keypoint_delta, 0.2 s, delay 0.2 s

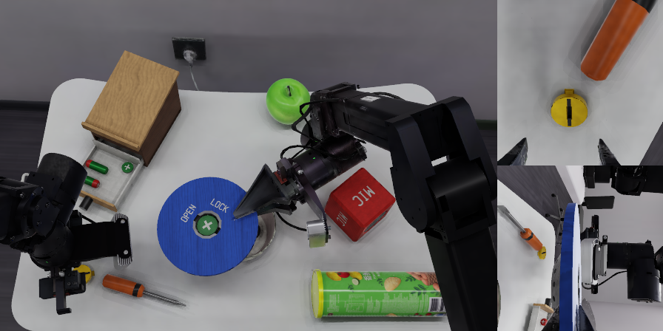R 5 738 282, -84 15 -51, -14 -99 -5, 8. L -252 814 222, -1 100 0, 19 0 -98, 44. Camera 865, 2 90 43, 100 -2 0

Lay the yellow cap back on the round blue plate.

R500500500499491500501508501 L501519499500501496499501504
